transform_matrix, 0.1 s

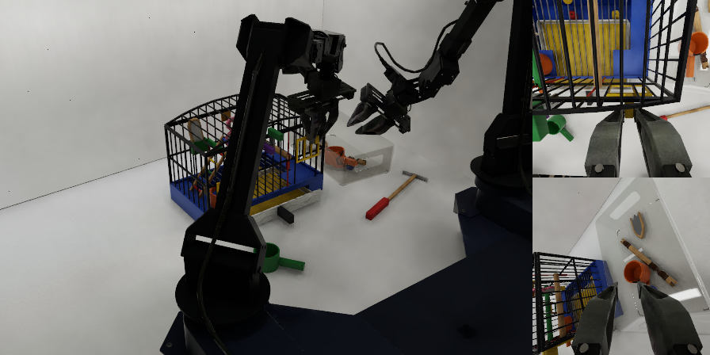R 398 -297 115, 69 29 -66, -31 -71 -63, 26. L 330 -119 164, 13 1 -99, 4 -100 0, 12. Camera -485 553 668, 72 -48 -50, -56 -83 0
right matrix: 0.657 -0.311 0.686 0.398 -0.642 -0.708 0.294 -0.297 0.394 -0.634 -0.665 0.115; gripper: 0.026
left matrix: 0.990 0.044 0.133 0.330 0.043 -0.999 0.008 -0.119 0.133 -0.002 -0.991 0.164; gripper: 0.012

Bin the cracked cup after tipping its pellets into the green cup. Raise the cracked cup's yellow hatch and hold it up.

right matrix: 0.663 -0.290 0.690 0.388 -0.627 -0.719 0.300 -0.290 0.409 -0.631 -0.659 0.122; gripper: 0.027
left matrix: 0.990 0.045 0.134 0.330 0.044 -0.999 0.006 -0.119 0.134 0.000 -0.991 0.163; gripper: 0.000
